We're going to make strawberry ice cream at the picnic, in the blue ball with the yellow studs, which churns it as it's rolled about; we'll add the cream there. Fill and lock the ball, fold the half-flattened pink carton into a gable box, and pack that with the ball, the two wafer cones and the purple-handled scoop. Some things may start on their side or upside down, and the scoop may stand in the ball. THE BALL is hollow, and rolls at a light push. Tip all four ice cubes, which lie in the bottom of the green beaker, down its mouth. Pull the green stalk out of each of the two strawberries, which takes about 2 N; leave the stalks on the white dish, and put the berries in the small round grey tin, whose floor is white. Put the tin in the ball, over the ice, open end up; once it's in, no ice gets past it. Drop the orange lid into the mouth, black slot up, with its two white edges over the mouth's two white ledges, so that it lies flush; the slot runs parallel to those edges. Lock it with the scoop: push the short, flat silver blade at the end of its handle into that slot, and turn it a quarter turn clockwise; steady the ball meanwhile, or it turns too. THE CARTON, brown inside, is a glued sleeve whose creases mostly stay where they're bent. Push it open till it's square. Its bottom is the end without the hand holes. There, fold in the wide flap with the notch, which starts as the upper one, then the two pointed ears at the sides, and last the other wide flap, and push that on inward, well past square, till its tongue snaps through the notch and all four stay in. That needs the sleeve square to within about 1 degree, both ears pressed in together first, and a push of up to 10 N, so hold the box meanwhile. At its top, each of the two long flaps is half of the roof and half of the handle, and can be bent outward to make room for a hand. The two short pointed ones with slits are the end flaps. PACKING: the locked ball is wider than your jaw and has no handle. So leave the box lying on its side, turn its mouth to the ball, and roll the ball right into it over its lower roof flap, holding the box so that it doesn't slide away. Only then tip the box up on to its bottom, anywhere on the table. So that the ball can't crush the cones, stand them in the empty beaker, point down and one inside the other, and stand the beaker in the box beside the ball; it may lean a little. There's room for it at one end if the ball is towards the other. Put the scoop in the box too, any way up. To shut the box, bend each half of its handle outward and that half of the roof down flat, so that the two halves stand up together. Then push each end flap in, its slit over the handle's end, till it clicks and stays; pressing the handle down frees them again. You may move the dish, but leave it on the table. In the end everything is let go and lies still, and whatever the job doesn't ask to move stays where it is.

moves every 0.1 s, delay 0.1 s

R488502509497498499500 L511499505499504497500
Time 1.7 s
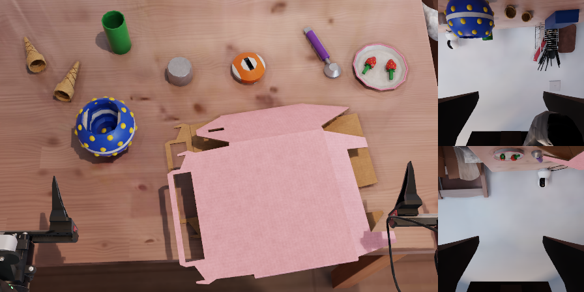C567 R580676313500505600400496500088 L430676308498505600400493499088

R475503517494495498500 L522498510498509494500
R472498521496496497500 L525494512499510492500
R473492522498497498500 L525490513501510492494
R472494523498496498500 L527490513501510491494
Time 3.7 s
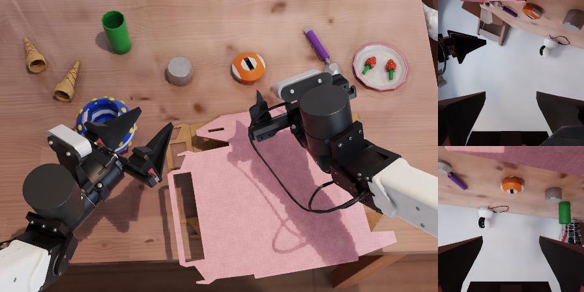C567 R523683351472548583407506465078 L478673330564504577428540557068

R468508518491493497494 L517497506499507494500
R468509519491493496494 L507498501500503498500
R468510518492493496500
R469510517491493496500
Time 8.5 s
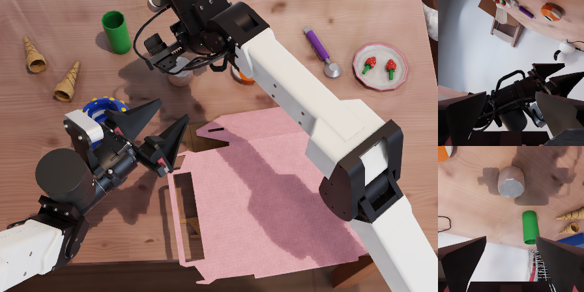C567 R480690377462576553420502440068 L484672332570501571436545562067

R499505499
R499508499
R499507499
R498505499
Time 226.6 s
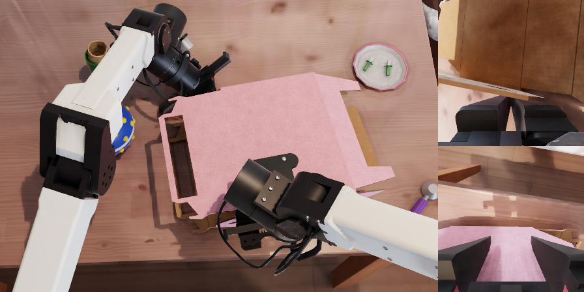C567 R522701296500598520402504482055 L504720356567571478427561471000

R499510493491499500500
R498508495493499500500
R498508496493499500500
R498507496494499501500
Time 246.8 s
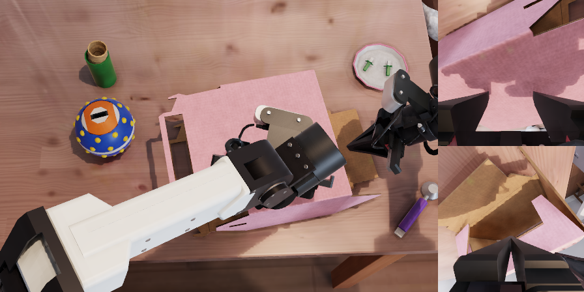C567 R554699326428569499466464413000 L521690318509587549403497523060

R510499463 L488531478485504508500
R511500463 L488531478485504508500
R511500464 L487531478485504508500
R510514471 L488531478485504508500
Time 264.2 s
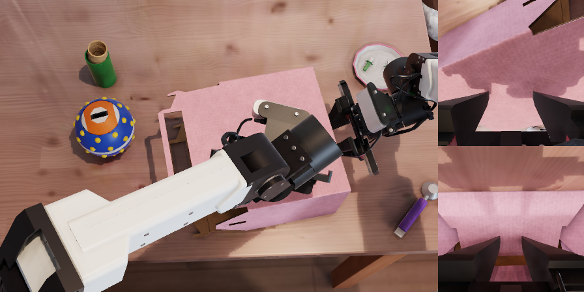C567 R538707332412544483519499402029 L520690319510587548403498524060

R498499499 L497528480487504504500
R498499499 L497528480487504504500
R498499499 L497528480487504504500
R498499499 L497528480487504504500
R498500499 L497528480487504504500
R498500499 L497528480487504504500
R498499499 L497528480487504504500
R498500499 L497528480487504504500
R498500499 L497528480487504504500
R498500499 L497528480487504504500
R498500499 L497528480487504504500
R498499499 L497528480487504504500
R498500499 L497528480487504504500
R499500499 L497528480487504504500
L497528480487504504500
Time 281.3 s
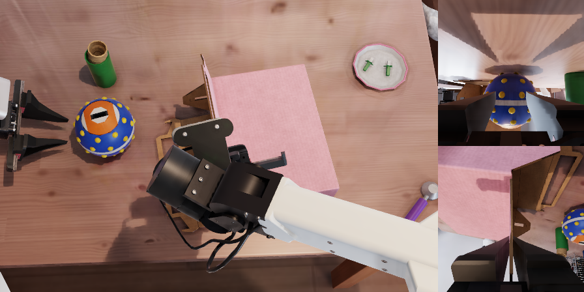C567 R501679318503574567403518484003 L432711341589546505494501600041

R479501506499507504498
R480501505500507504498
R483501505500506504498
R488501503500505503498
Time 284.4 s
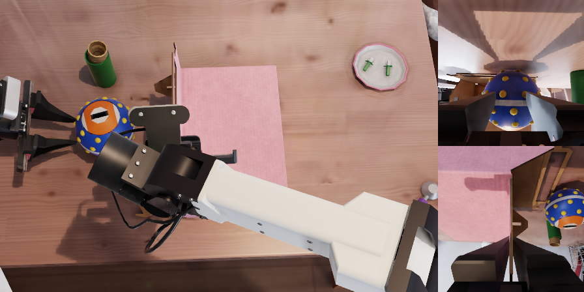C567 R484679323503575566400506498003 L436711340589546505494501600041

L516502501
L520502502
L524502502
L528502502
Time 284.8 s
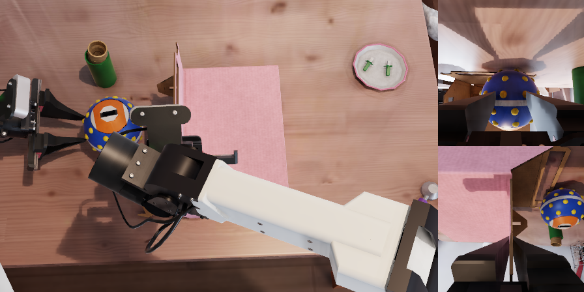C567 R485679323504575566400506499003 L440711341589546507492500600041

R497499500 L528502501
R495499500 L527503501
R493499500499499503498 L528505500
R491499499499498504498 L528506499
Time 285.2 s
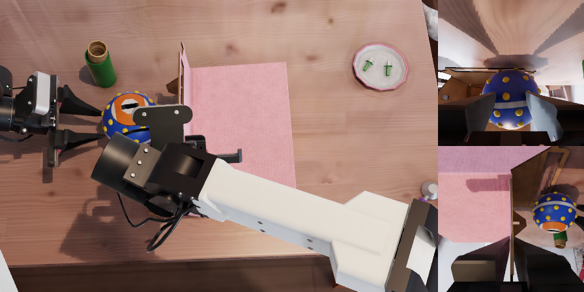C567 R487680323506575566400509499003 L450710342589545507492500600042

R494499499 L525504501
R497500499 L522502504
R497500499 L522501505
R497500499 L523500504
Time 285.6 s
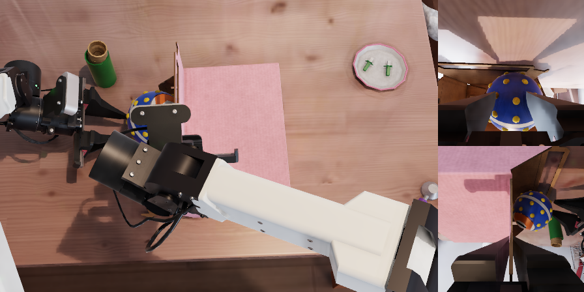C567 R485679323504575566400507498003 L460711342589546505493502600042

R498500499 L524500503
R498500499 L525500504
R498500499 L524500505
R498500499 L524500505
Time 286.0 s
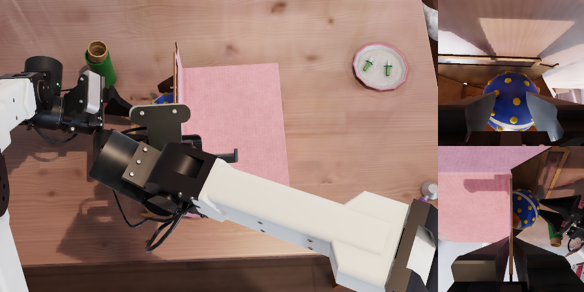C567 R485679323504575566400507498003 L469711343589546505493502600042

R499500498 L524500505
L524500505
L524499505
L524500505
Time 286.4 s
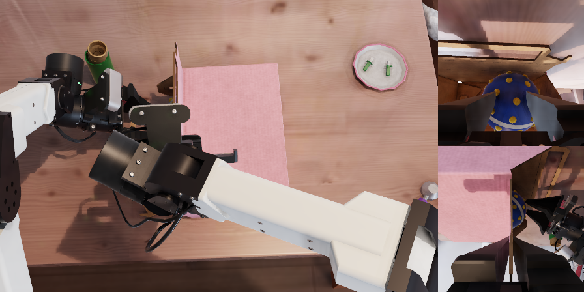C567 R485679323503575566400506498003 L477711344589546505493503600042

L524499505
L510504500503499501500
L497509496503499501500
R498500499 L491512495
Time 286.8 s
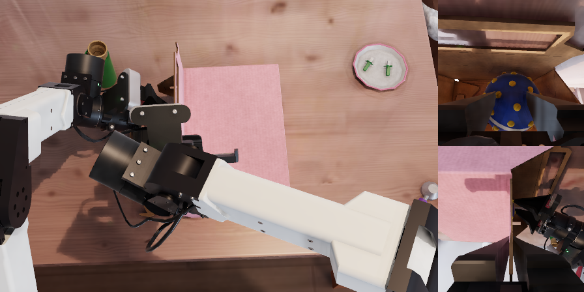C567 R485679323504575566400507498003 L483712343589546505493503600042

L493506500503500501500
L495504500503501501500
L495505499
L494506498
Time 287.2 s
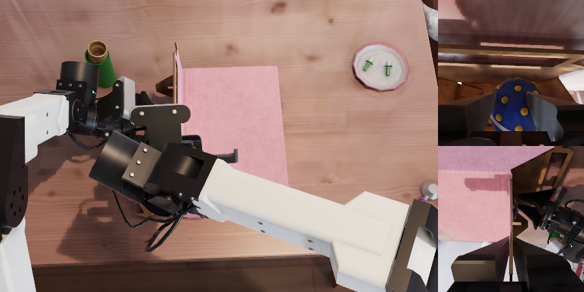C567 R485679323503575566400506498003 L481714341588547505493502600042

L495507497
L495507497
L495506498
L496505499
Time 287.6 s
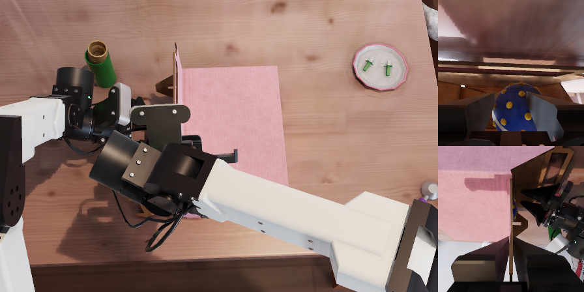C567 R485679323503575566400506498003 L479716339588547505493503600042

L498503500
L500502501
L500501502
L500501502
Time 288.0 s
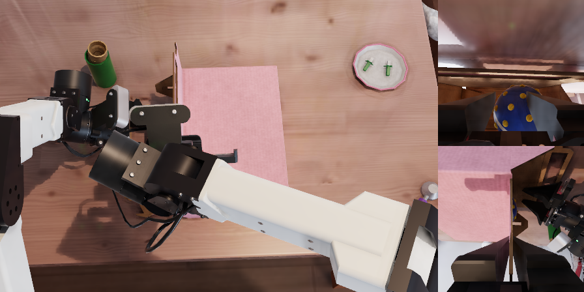C567 R485679323503575566400506498003 L478716339588547505493502600042

L500502502
L500501502
L500501502
L500501502
L500501502
L500501502
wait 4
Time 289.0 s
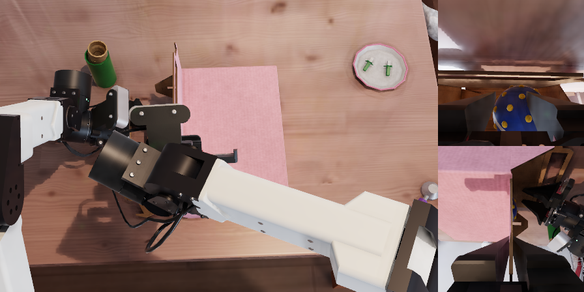C567 R485679323503575566400506498003 L478717339588547506493501600042

hold
R505490500500500507498 L502491499500494500479
R510480500500500513498 L504482499500488500479
R499475501500501515498 L494479501501486500487
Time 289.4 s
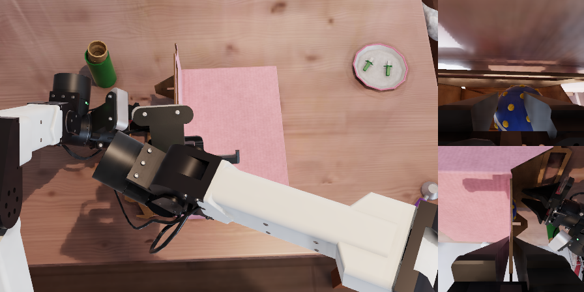C567 R485679322502575566400505497002 L478717338588547507491502600034

R486475504503503513498 L482483503501486500500
R481478505504504513498 L474488502500487501500
R484480505505504513498 L474488501500488502500
R487481506505504513498 L476487500500488501500
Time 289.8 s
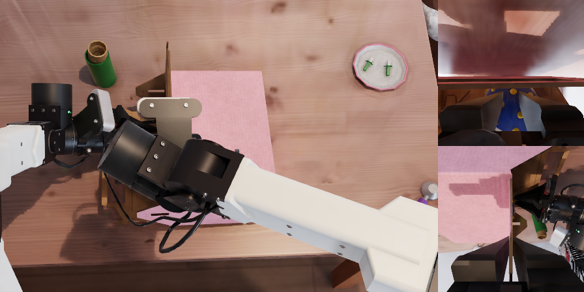C567 R481673320488578562401488495003 L472709338586546523474501596021

R485480506504504514498 L476488500500488501500
R483479504504504515498 L474488500500488501500
R483479504503504515498 L472488500500488502500
R484480504503504516498 L472488499500488501500
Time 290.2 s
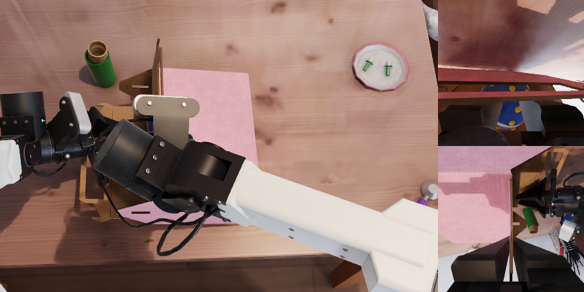C567 R477670319480576562403478496003 L463704337582546535460501592021

R485480504503504516498 L472489499500488501500
R486483503503504515498 L473489499500488501500
R486484504503504515498 L473489499500488502500
R503482505503503519498 L489486500500492501500
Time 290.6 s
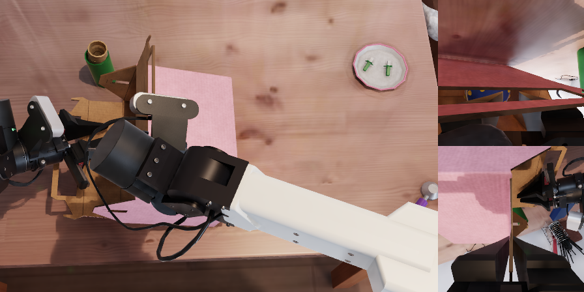C567 R473667319472573562406467497003 L454700336577546545449501586021

R522481505502503521498 L503484500499496501500
R533483506502503522498 L513483500
R535488507502503522498 L514483501
R529491507502503518498 L511486501
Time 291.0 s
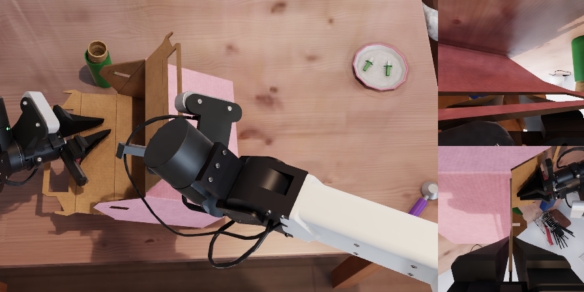C567 R481664318456565562416446497003 L455693335574546549445500583021

R529494507502504517498 L511487501
R533497507501504518498 L514486501
R531498507501504516498 L513487502
R532502507501504515498 L513488502
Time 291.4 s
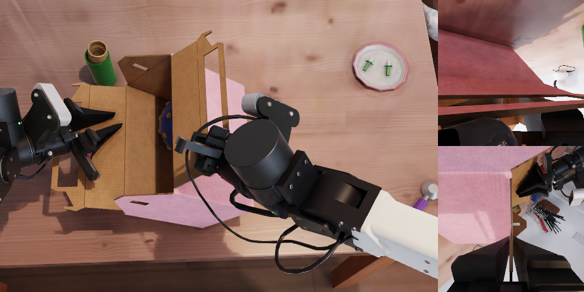C567 R492663319444555562429430498003 L460688335574546549445500584021

R536505507500504516498 L515489502
R533506506500504513498 L514490501
R533509506500503512498 L516490502
R537512506500503512498 L518489503
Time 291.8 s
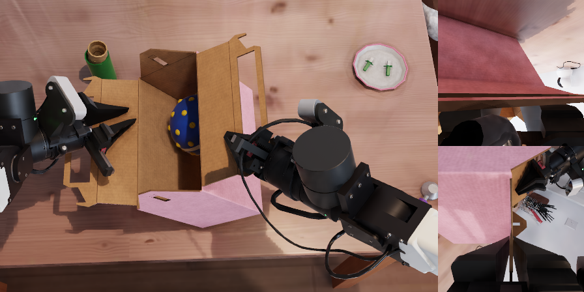C567 R503664319435544562443418498003 L466684335574546548445501584021

R531511504500503509498 L515491503
R530514504500504508498 L516492503
R535518504500504510498 L520491503
R529516504500504507498 L515492503
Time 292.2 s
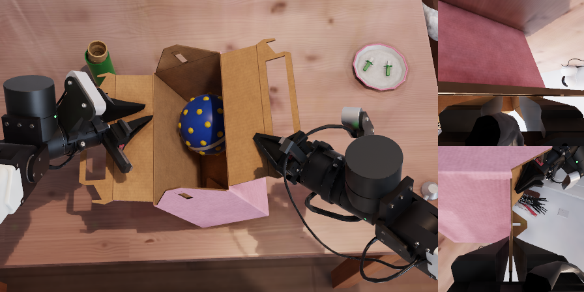C567 R514667320428533561458409499003 L474682336574547548445501584021

R527519504499504506498 L515493504
R531523504499504508498 L518495503
R525519504499504505498 L513495503
R518516504499504502498 L508497504
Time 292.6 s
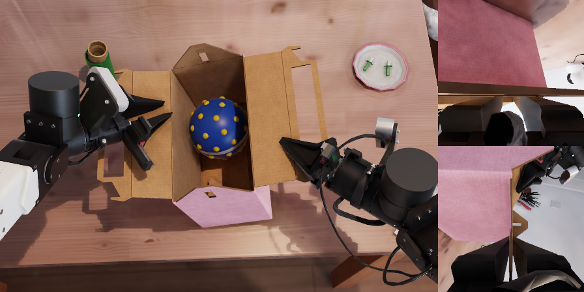C567 R523672320425524561470405500003 L481680336574547548445501584021

R515515504499503502498 L507498504
R516515503499503504498 L509499503
R516513502500503505498 L509499503
R511507502500503504528 L505493503
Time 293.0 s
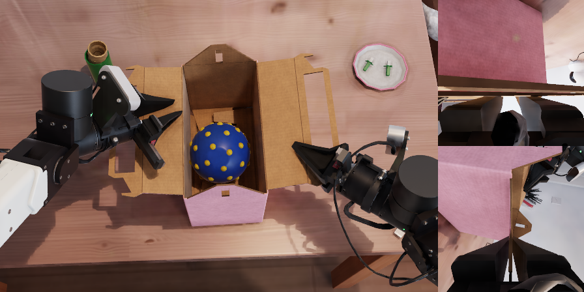C567 R528677321424521562474404501003 L485679336574547548445500584021

R507502503500503502528 L501489503
R506500504500503500520 L499487503
R506499505500504500500 L499490502
R507499503500504500500 L498491502
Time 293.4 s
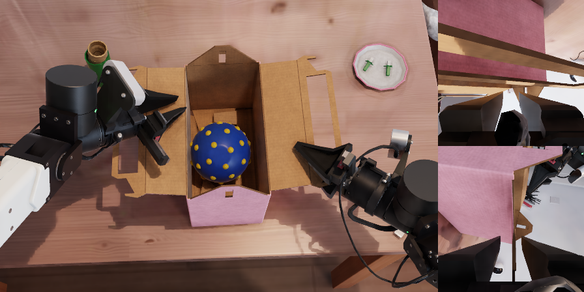C567 R529679320423520561476403501029 L486677336574547548445501583021

R509499502500504500500 L498491502
R511499501500504500500 L499488502
R511501500500504499500 L499488502
R510501500500504499500 L499488502
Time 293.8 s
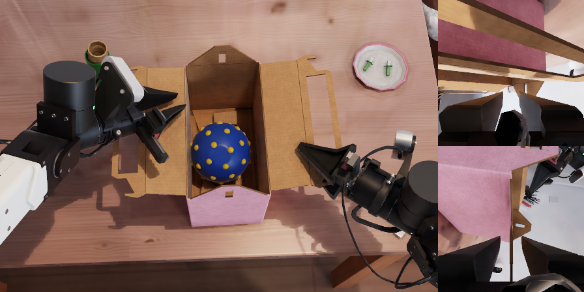C567 R530678319423519561477403501029 L486674336574547548445501583021

R509501501500504499500 L499492502
R507501503500504499500 L499495502
R506501504500504499500 L498497502
R506501504500504499500 L499497502
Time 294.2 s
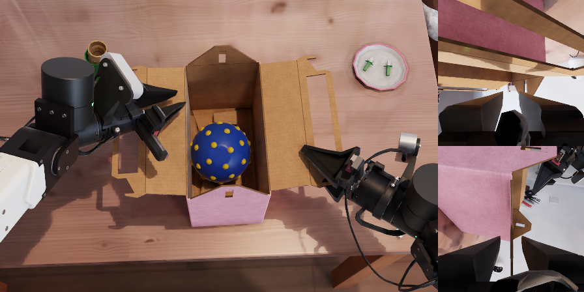C567 R531678319423520561476403501029 L486673336574547548445501583021

R506500505501504499500 L499497501
R506500505501504500500 L499497501
R506500505501504500500 L499497501
R506499505501504500500 L499498502
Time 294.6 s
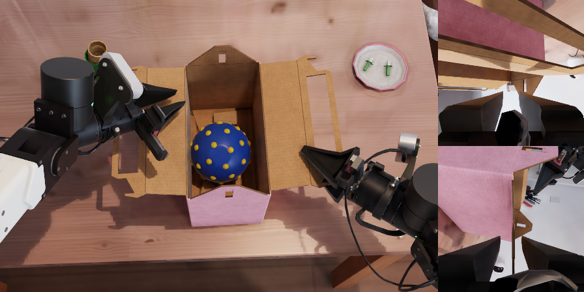C567 R531678318423520561476403502029 L486672336573547549444501583021

R505499505501504500500 L499498502
R505500504501504500500 L500498501
R506500504501504500500 L499498501
R506500504500504499500
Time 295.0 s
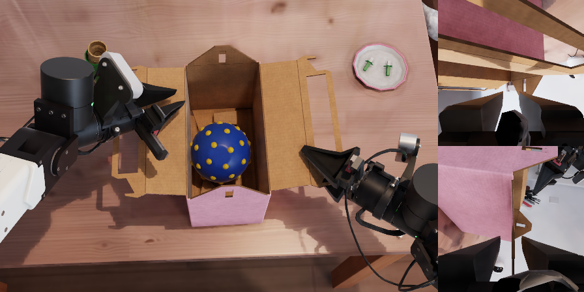C567 R531678318423520561476403501029 L485672337573547549444501583021

R506499505500504499500
R505500505501504499500
R506500505501504500500
R506500505501504500500
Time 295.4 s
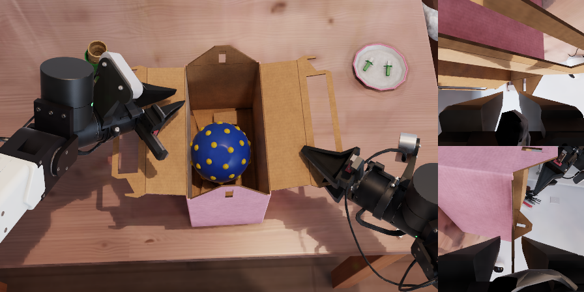C567 R531678318423520561476403502029 L485672337573547549444500583021

R505499505501504500500
R505499505501504500500
R506500504501504500500
R506500504501504500500
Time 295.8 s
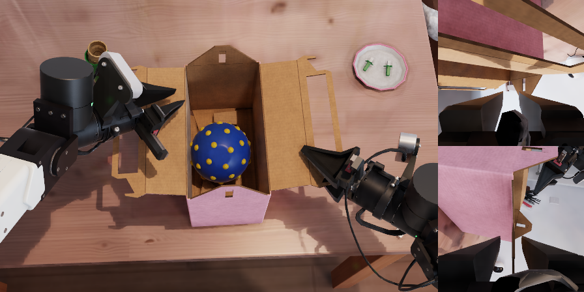C567 R531678318423520561476403502029 L485672337573547550444500583021

R506500505500504499500
R506499505501505499500
R506499505501505500500
R506500505501505500500
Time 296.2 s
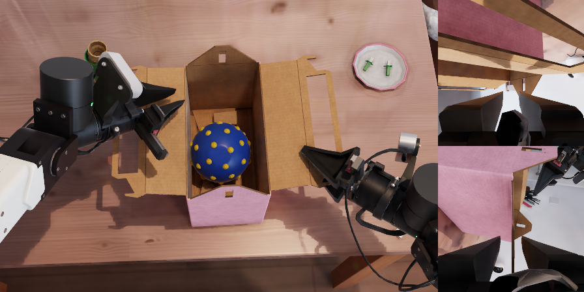C567 R531678318423520560476403502029 L485672337573547550444500583021

R506500505501504500500
R506500505500504499500
R506500505500505499500
R506500505500505499500
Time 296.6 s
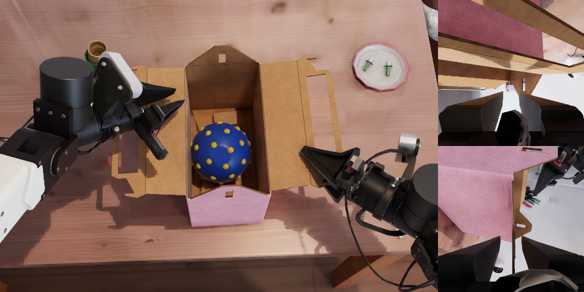C567 R531678318423520560476403502029 L485672337573547550444500583021

R506500506501505500500
R506500506501505500500
R506499506501505500500
R506499505501505500500
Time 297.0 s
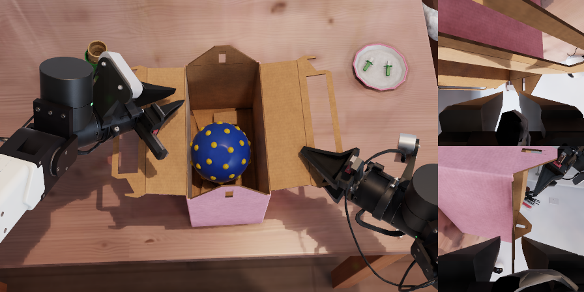C567 R531678318423520560476403501029 L485672337573547550444500583021

R506500505500505500500
R520496505500505500500 L504502497496494503500
R534492506500505499500 L508503494492487505500
R540491504500503499500 L510505491488483506500
R539493502 L508507491487481507500
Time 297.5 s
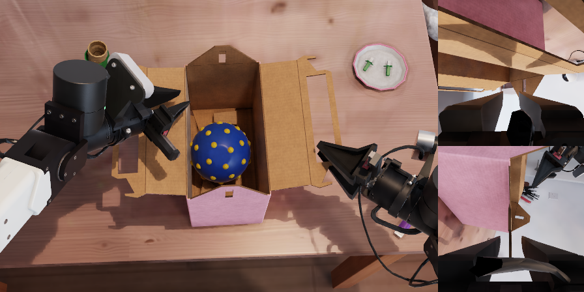C567 R536676319424519562477403502029 L487671336568551553438501579021

R537496500500502498505 L507508491487481507500
R535498499500504496505 L506508491487481507500
R527506497499507491500 L506508491487480507500
R520514495498510486500 L506510490486480508500
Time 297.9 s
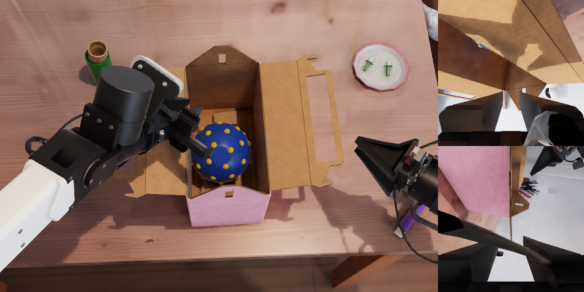C567 R550673319425521563475403502033 L492672333549565558421506561021

R517521494498513482500 L505510490487480508500
R518524495498515480500 L505510489487481508500
R518525494497516480500 L505509489487481508500
R519526494496516480500 L505509488487480508500
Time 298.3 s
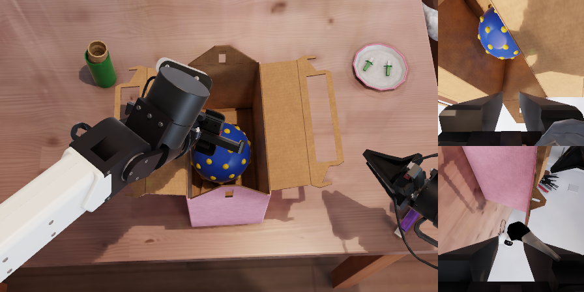C567 R554678316438534570457410506034 L496674330531577556409507540021

R519525494497516479500 L504509488487480508500
R519525493497516479500 L503509488487480509500
R520524493497517479500 L503510488487481509495
R522524493497518479500 L502510487488481509495
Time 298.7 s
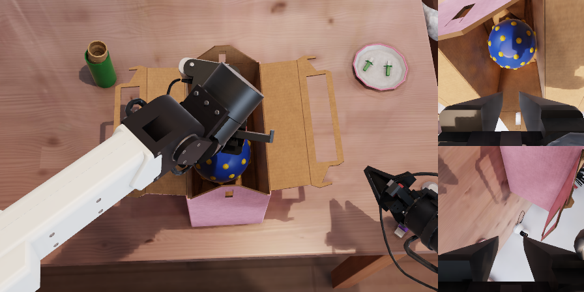C567 R557685313454546576441420513034 L500675327514585550402505520021

R523523493498518479500 L501516488490484508500
R524522493498518480500 L499521490491487508500
R524521493499518480500 L498531493494491506500
R524520493499519480500 L497537496497495504500
